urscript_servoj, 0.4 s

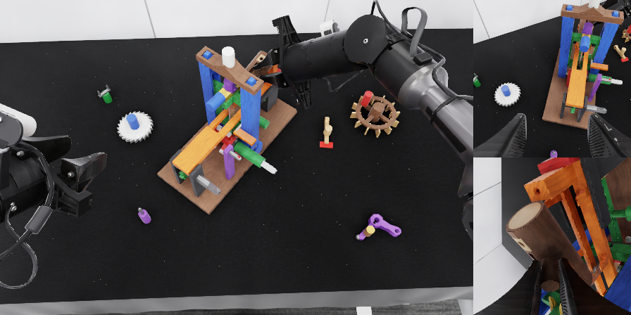R joints 18 107 -92 37 46 61, 443 -54 179, 41 60 -69, -72 -25 -65, 13. L joints -30 49 -62 1 54 -1, 231 185 296, 68 -38 -62, -48 -88 2, 48. Camera 2 -3 704, 47 0 -88, -4 -100 -2
servoj([0.3061, 1.8608, -1.6050, 0.6444, 0.7945, 1.0680]) # right
rq_move(223) # right
servoj([-0.5290, 0.8616, -1.0866, 0.0193, 0.9511, -0.0168]) # left
rq_move(135) # left

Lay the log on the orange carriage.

servoj([0.2642, 1.9105, -1.6074, 0.7725, 0.8535, 1.0097]) # right
rq_move(255) # right
rq_move(133) # left
